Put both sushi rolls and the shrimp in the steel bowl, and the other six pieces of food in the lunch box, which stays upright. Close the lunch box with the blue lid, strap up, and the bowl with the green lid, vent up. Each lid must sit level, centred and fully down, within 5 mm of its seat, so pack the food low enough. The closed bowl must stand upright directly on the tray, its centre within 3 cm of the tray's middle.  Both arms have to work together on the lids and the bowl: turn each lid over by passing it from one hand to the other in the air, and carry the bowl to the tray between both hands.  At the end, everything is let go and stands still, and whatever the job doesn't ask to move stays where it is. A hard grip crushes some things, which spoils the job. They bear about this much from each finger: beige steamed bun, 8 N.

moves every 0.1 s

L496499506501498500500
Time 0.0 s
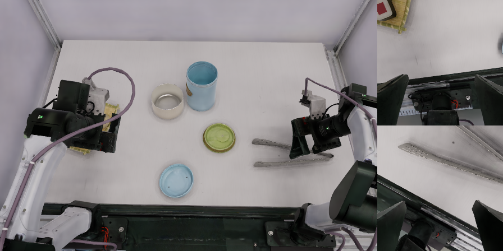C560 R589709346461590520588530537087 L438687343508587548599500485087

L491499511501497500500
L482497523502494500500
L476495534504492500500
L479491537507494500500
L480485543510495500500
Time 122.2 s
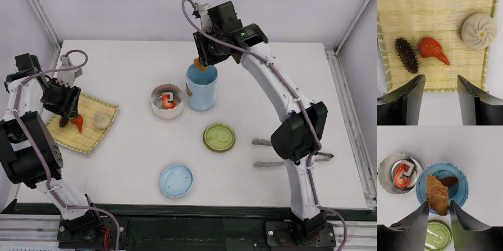C560 R517679414464570562586500551025 L404709384524586546591496459041

R497503505503499498500 L473502500493494505500
R497503504503499498500 L472502500494494504500
R497503504503499498500 L476503498494495503500
R497503503503500498500 L482502496494496502500
R498503502 L485501496494496502500
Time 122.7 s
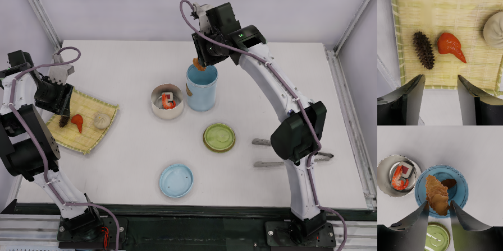C560 R516680415465569563586497551025 L396710387518588544594499465041

L487501496495497502500
R501497501 L486501496495497502500
R501497501 L486501495495496502500
R501498500 L486501496495496502500
R501498499 L489500495496497502500
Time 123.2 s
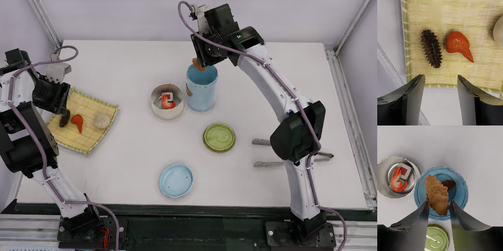C560 R516680415465568564586496551025 L393711388515589542594500467041

R501498499 L492500495496498501500
R501498499 L494500494496498501500
R501498499 L494499494496498500500
R501498499 L494499494497498500500
R501498499 L494499494497498500500
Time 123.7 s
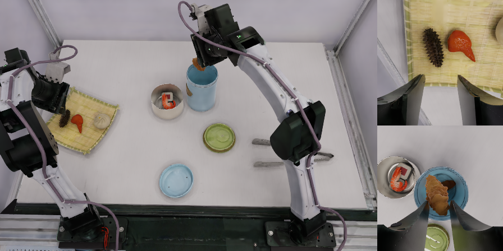C560 R516680415465568564586496551025 L392711388514590542595500467041

R501498499 L495500494497498501500
R501498499 L498500496
R500498499 L500501498
R500498498
R500498498
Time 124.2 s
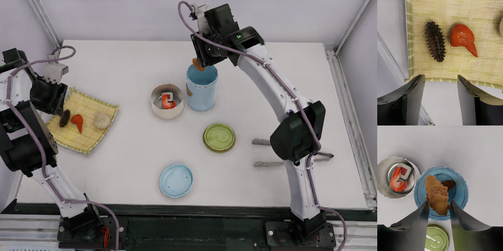C560 R516680415465568564586496551025 L391711386513591539595500469041

hold
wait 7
R501498500
hold
hold
hold
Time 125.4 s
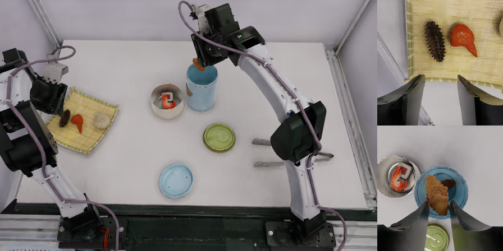C560 R516679415465568564586496551025 L391711386513591539595500470041

hold
R499502501
R499502501
R499507501498499499500 L499504502500497500500
R499512502 L498509504500495500500
R498524503495500498500 L497521507499488500500
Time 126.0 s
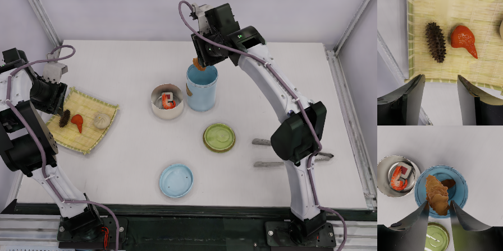C560 R517679415465569564586496551025 L390711387512591540596500472041

R497536503493500496500 L495532509497483500500
R497549504490500494500 L496540507496484500500
R497559504488500493500 L499542504496487500500
R498560504487500493500 L501533501497491501500
R499556502487500493500 L501525501499494501500
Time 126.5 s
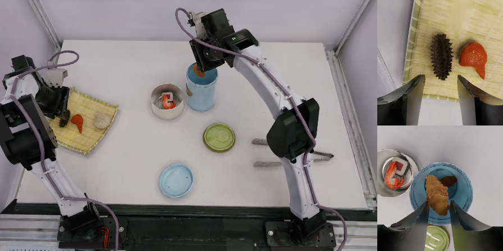C560 R516689415468574559586496551025 L389722389506592538599499488041

R499546501488500493500 L501519501500497501500
R498537501490500494500 L501518500
R498531503491500495500 L502519497
R500526501492500496500 L503517496
R500525500492500496500 L503514496
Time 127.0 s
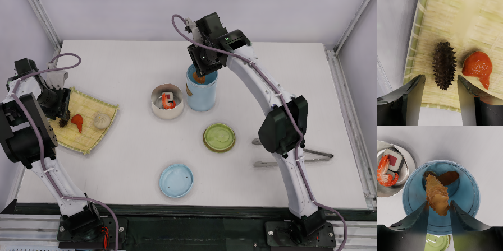C560 R516696416472580553586496552025 L388726390505592540599499490041

R500526499492500496500 L503512496
R499527499492500496500 L503512495
R500530499492500495500 L503512494
R500529499493500496500 L504512494
R500527499494500497500 L504511494
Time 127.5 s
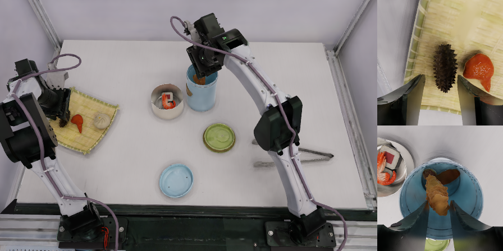C560 R516699416473583550586496552025 L388726390504591540599500490041

R501523499495500497500 L504511494
R500522499495500497500 L504510494
R500522499495500497500 L504510493
R500522500495500498500 L504509494
R500521501496500498514 L503505497499500500494
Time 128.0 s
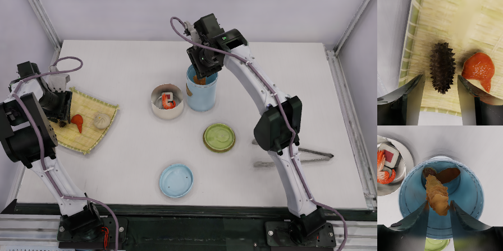C560 R516700415474583549585496552026 L389729389505592538599499490040

R499521501496500498509 L501502500500500501494
R499519500496500498507 L500499501500500501487
R499514500 L499498501500500501487
R500505500 L499498500500500500487
R500497500 L499498500500500500487
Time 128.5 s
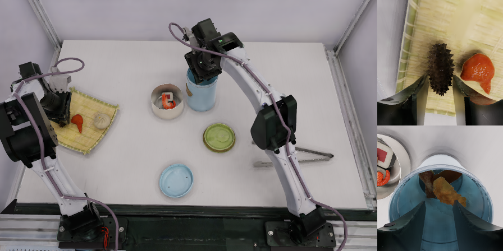C560 R516706416476586546585497552034 L389729389504592538599500490028

R500495499 L499498500500500500494
R501497499 L499498500500500500494
L499498500500500500494
L499498500500500500504
hold
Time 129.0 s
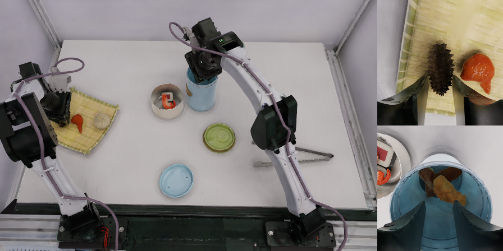C560 R516706415476586545585497552034 L389729389504592538599500490028

R499498500
R499498500
R499498500
R499498501
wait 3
L500499502
L500499502
